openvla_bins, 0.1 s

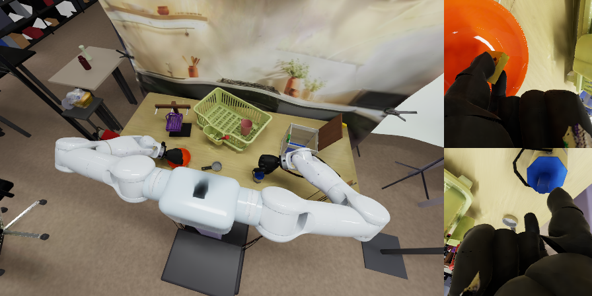R 219 131 981, -18 74 65, 88 42 -24, 27, tips 13 -122 207, 9 -166 191, -4 -126 111, 10 -126 101, 20 -115 89. L -274 59 1114, -12 24 96, 97 22 7, 8, tips 19 146 191, 21 157 180, -1 135 104, 16 126 89, 28 121 85. Camera 1042, 0 -52 -86

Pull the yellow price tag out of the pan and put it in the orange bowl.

128 128 128 128 128 128 79 128 128 128 128 128 128 128 128 128 128 128 128 128 128 128 128 129 130 128 128 128 0 128 128 128 128 128 128 128 128 128 128 128 128 128 128 128
